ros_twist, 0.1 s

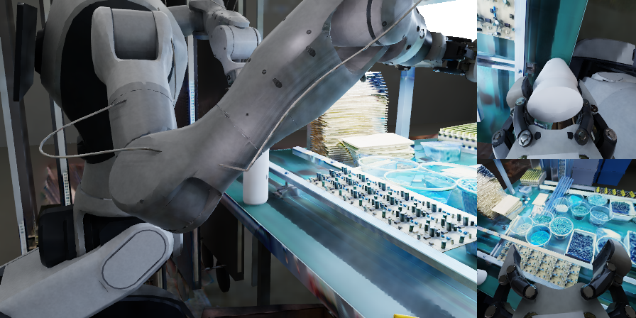R 454 -448 326, 90 36 -24, 37 -93 0, 126. L 285 -83 142, 9 -33 -94, -97 -26 0, 73. Camera -72 -983 334, 32 92 -23, 94 -33 0

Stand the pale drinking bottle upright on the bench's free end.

right_twist: {linear: {x: 0.000, y: 0.000, z: 0.000}, angular: {x: 0.00, y: 0.00, z: 0.00}}
right_gripper: {position: 0.126}
left_twist: {linear: {x: -0.016, y: 0.014, z: 0.146}, angular: {x: 0.07, y: 0.07, z: 0.00}}
left_gripper: {position: 0.033}
